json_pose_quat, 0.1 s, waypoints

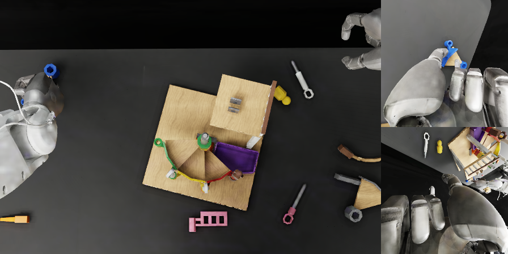R 583 -269 250, 1 26 -97, -100 6 0, 37, tips -51 -71 197, -48 -117 197, -26 -77 96, -8 -80 90, 10 -86 79. L 521 410 60, 26 65 -71, 93 -36 0, 31, tips -48 75 194, -47 116 195, -25 79 99, -6 81 93, 14 87 84. Camera 260 33 1030, 20 0 -98, 2 -100 0
{"right": {"position": [0.583, -0.269, 0.250], "rotation": [0.095, -0.679, 0.722, 0.091], "gripper": 0.037, "thumb": [-0.051, -0.071, 0.197], "index": [-0.048, -0.117, 0.197], "middle": [-0.026, -0.077, 0.096], "ring": [-0.008, -0.080, 0.090], "little": [0.010, -0.086, 0.079]}, "left": {"position": [0.521, 0.410, 0.060], "rotation": [0.214, -0.764, -0.521, -0.315], "gripper": 0.031, "thumb": [-0.048, 0.075, 0.194], "index": [-0.047, 0.116, 0.195], "middle": [-0.025, 0.079, 0.099], "ring": [-0.006, 0.081, 0.093], "little": [0.014, 0.087, 0.084]}}

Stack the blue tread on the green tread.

{"right": {"rotation": [0.095, -0.679, 0.722, 0.092], "gripper": 0.039, "thumb": [-0.050, -0.073, 0.197], "index": [-0.047, -0.116, 0.197]}, "left": {"position": [0.521, 0.411, 0.056], "rotation": [0.214, -0.764, -0.522, -0.313], "gripper": 0.030}}
